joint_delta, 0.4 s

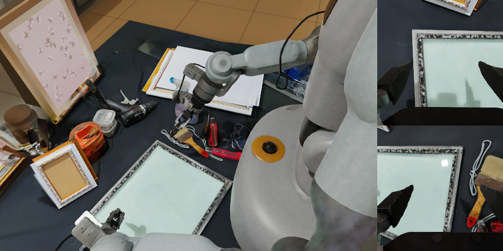R joints -58 72 -1 93 69 -41 39, 424 -57 137, 40 28 -87, -6 -94 -33, 92. L joints 52 -61 -20 -57 -19 23 32, 510 332 81, 54 -34 -77, -31 -93 19, 92. Camera 139 528 924, 25 -60 -76, -93 -38 0

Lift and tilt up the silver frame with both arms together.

R579530418346507568455500 L412501546632521489568500
